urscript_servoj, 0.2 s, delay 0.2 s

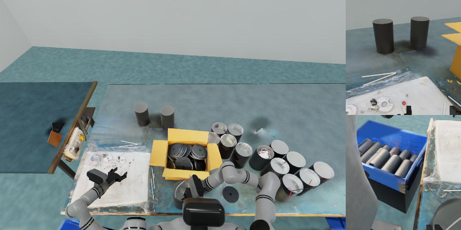R joints 59 91 -107 -114 -89 -85 161, 184 45 168, -16 57 -80, 96 26 -1, 8. L joints 4 -98 32 95 101 97 -128, 338 417 153, 77 -32 -56, -38 -92 0, 64. Camera -94 77 1181, 65 3 -76, 3 -100 -2
servoj([1.0377, 1.5856, -1.8646, -1.9978, -1.5562, -1.4922, 2.8133]) # right
rq_move(223) # right
servoj([0.0674, -1.7060, 0.5503, 1.6665, 1.7682, 1.6924, -2.2337]) # left
rq_move(0) # left

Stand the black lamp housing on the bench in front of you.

servoj([1.0432, 1.6367, -1.9081, -1.9771, -1.6144, -1.4627, 2.8039]) # right
rq_move(255) # right
